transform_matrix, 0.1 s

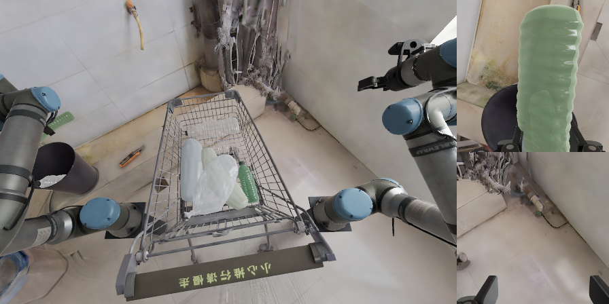R 372 -544 842, 49 -1 -87, -3 -100 0, 87. L 338 742 700, 3 16 -99, -63 -77 -14, 44. Camera -149 -21 1429, 44 0 -90, -3 -100 -2
right matrix: 0.873 -0.032 0.487 0.372 -0.029 -0.999 -0.015 -0.544 0.487 -0.001 -0.874 0.842; gripper: 0.087
left matrix: 0.777 -0.628 0.026 0.338 -0.624 -0.765 0.158 0.742 -0.080 -0.139 -0.987 0.700; gripper: 0.044

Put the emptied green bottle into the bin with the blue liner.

left matrix: 0.977 -0.212 0.004 0.322 -0.212 -0.973 0.090 0.821 -0.015 -0.089 -0.996 0.684; gripper: 0.004
